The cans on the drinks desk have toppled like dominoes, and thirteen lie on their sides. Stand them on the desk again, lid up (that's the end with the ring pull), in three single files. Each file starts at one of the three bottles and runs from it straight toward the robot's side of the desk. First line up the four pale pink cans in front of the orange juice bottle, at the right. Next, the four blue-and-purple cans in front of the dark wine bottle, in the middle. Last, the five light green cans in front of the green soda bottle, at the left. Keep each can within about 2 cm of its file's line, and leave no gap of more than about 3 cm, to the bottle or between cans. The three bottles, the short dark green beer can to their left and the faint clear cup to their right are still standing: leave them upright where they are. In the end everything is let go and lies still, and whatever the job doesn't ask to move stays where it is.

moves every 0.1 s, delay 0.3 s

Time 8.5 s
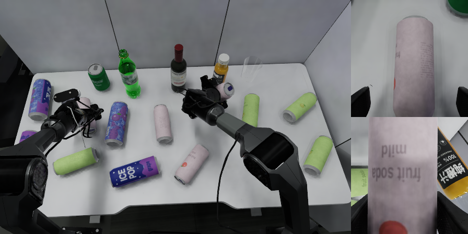C562 R538686371548566557458460582057 L413699353480586547593502536088

R508491516499484478490 L499499504
R507492516499484477490 L499499503
R507492516500485477490 L499500502
R506495517501487479490
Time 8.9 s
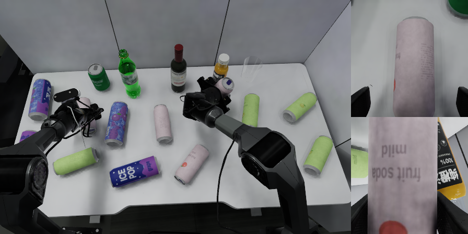C562 R540686374551558564437475573057 L413699354480586547593502536088

R505496516502489483490
R504495513502492487490
R504494510502495492490
R504493508503498495490
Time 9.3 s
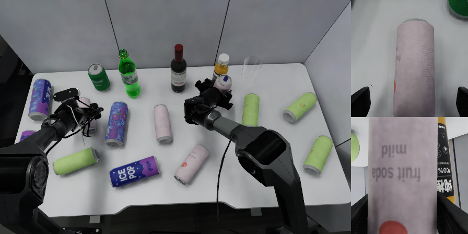C562 R541689379551547572421494560057 L413699354480586547593502537088

R504494507503500497490
R504494507503500498490
R504494507503500498490
R503490507504500499490
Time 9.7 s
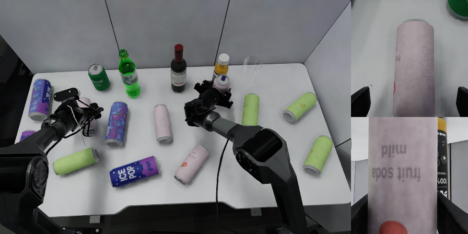C562 R541692381550545574418499557057 L413699354480586547593502537088

R503486507505501499490
R502484506505501499490
R503483506505501499490
R503482505505501499490
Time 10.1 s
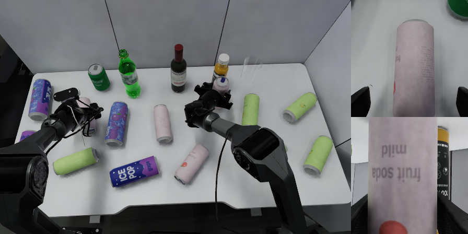C562 R541695381550546573417501556057 L413699354480586547593502537088

R503482505505501499490
R503484504504501499490
R503487503503501500490
R503490501
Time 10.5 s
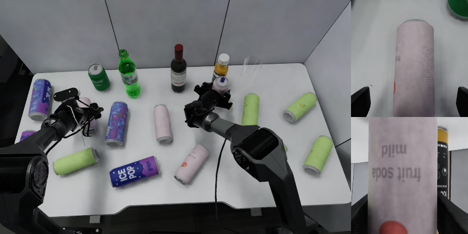C562 R541694382550545574417501556057 L413699354480586547593502537088

R502494500
R500497500
hold
hold
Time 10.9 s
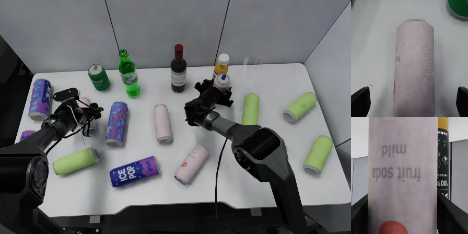C562 R542691383551542575418499557057 L413699354480586547593502537088

hold
R501501501 L499510504
R503502502 L498521508
R504502503 L498528510499501499500
R504502503 L498529511
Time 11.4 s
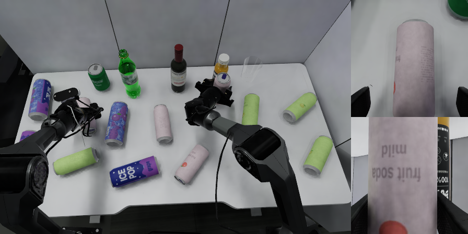C562 R542691383551542575418499557057 L413700355480586547593502537088

R503502503 L498524509
R501502503 L498520508500501499500
R500508502 L499514506
R499515502 L499511505
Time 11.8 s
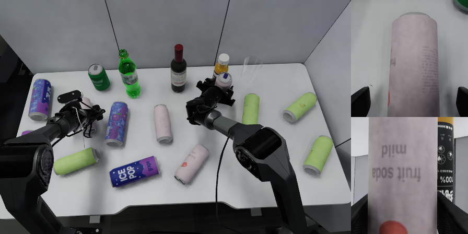C562 R543691383552542574418499557057 L412708357481587546593502536088

R498518502 L499508504500500499500
R498521501 L499507503
R499521500 L499504502500500499460
R499519499 L500502500500500499460
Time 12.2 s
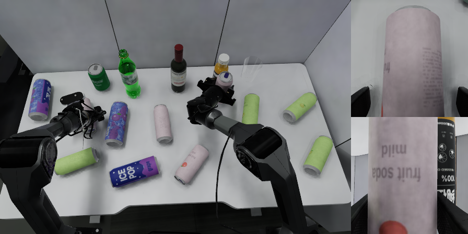C562 R544691384552541575418498558057 L412714359482587546594501535088

R499516499 L500500500500500500468
R500515499 L501499500500500500486
R500515498497500499490 L501493500500500500486
R500514498497500499490 L501486500501500501485
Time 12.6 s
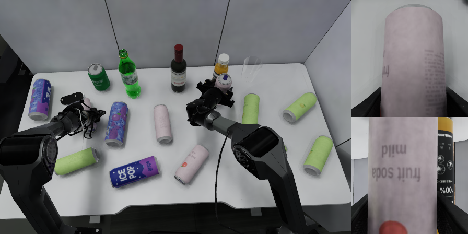C562 R543694384551541575418497557057 L411715360483587546594500535057

R500513498497499499524 L500476501
R500511499498499499524 L500465501503499502490
R499508497498500500517 L504456502504494499490
R498509495 L509450504505490494490
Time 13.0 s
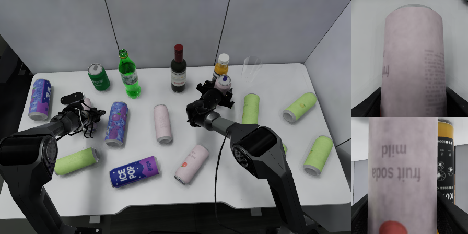C562 R543696384552541575418498557063 L411715359482587545594501535057

R496508492496500500500 L519450504505487489490
R495507491496500501500 L527451502505486485490
R493505488496500501500 L534454501505487483490
R490503485495499500500 L537457501506488482490
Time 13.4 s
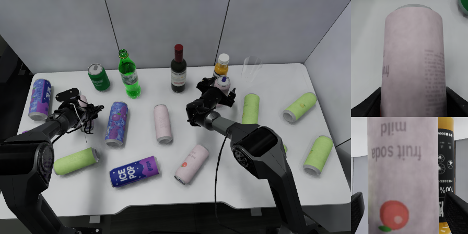C562 R544693385552539576418497557079 L412704359481588544590497544057

R488501482495499500500 L539459501506489481490
R488499480494499500500 L541460502507490480490
R488502477493495500500 L542461502507490479490
R489504475492492500500 L544462502507490479490
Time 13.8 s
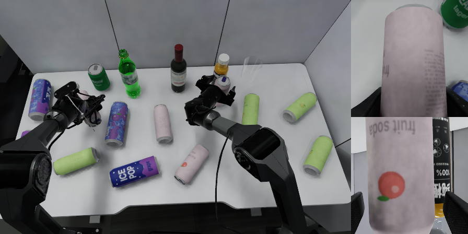C562 R541687383552539576418495558079 L422695358490589544580481557057

R491509471491490501509 L545463503506491479490
R491512469490489502509 L546464503506492478490
R493515468489491504505 L546466503505492478490
R495516467489492505500 L547466503505492478490
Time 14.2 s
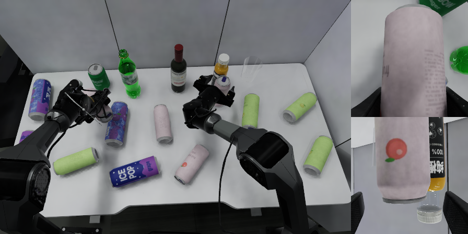C562 R539681377548540578416495554083 L435688358504589546567464565057

R499517466490494505500 L548468502505492478490
R501518465490496505500 L548468502505492478490
R504518465490497506500 L548469503505492478490
R506518466491499507500 L548468505505492478490
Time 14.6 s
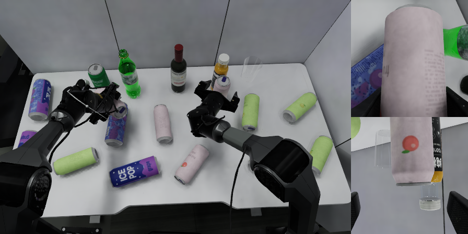C562 R539678369541545579413494548088 L447684358516586548553452570057

R508518467491500508500 L549468505505492477490
R509518467491500508500 L549469505504491477490
R511518468491501508500 L549471505503491477490
R512517468492501508500 L548473505502490477490
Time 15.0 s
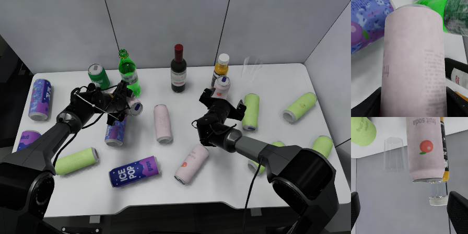C562 R542676360537550578412492547088 L461681357529582549535443575057

R512517469492502508500 L548476504501490478490
R513517469493503507500 L548478504500490478490
R514517469493503507500 L548479503499490478490
R515516469493504508500 L548479503499489478490
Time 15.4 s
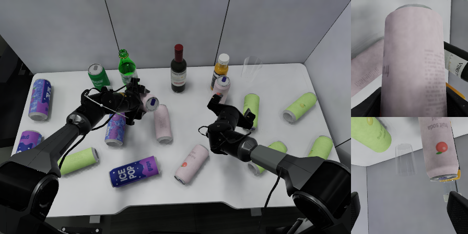C562 R547675352535556576414486549088 L475677357542575551514439578057

R514516469493503508500 L548480503498488478490
R513516470493503508500 L548480503497488478490
R513516469493503507500 L548481503496488478490
R512515469494503507500 L547482503495487478490
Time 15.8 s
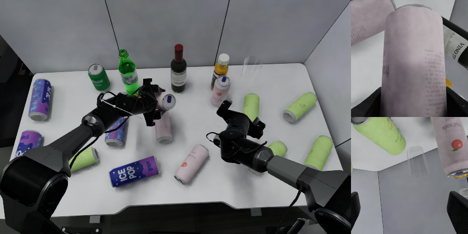C562 R552673344534559573418481554088 L490676357551568552494442581057

R512515469494503507500 L547483503494487479490
R513514468494504507500 L546484503494487479490
R513514468494504507500 L546485503493486479490
R513514468494504506500 L546486503493486479490
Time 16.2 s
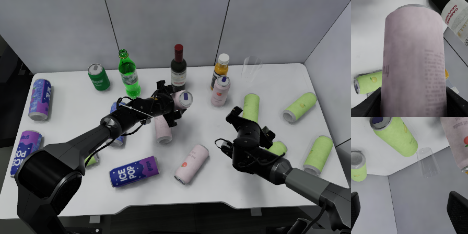C562 R558671335532563571422475557088 L506676357557561555470454583057

R512514467495503506500 L546487504492486479490
R512513467495503505500 L545488503492486480490
R512513468495503506500 L545489504492485480490
R512513468494503506500 L544490504492484480490
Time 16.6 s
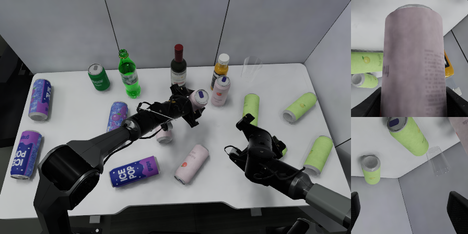C562 R564670327531565570427469561088 L520679358560556557450470581057

R513513469494503506500 L543492506492483481490
R511514471494503505500 L539492506493484482490
R508515477494502503500 L529489505496487486490
R507515478494501503500 L520489507500489490490
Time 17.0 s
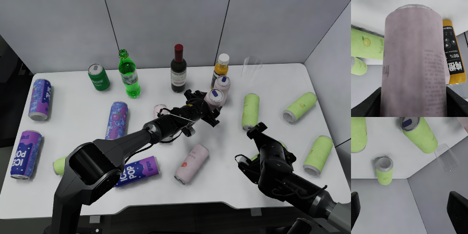C562 R569668318529567569433462565088 L534683359559552562433489573057

R507514479494501503500 L515488510502489493490
R506514479494501503500 L513488511503489494490
R503514485494500501500 L510484507503493495490
R502515487494500501500 L508483503503497496490
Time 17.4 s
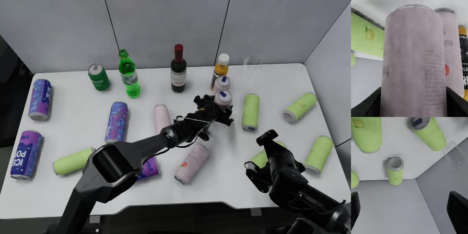C562 R573668312528568567438459567088 L541688362554550568422499563057

R501514488495499501500 L507482502503500496490
R501514487495499501500 L507482502503501496490
R501514487495499501500 L507482502503501497490
R501515488494500501500 L506482503503501497490
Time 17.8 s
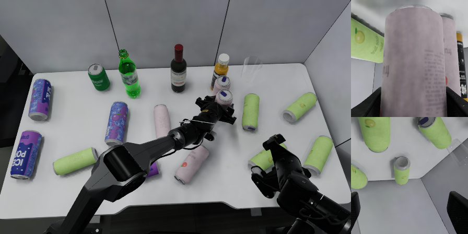C562 R575667309528569567441458569088 L541691364549550571418499557057

R501515488494500501500 L506482503503501497490
R499515490494499500500 L505481503503501497490
R498514492494498499500 L505479503503501497490
R496514494495498499500 L505477503503501497490
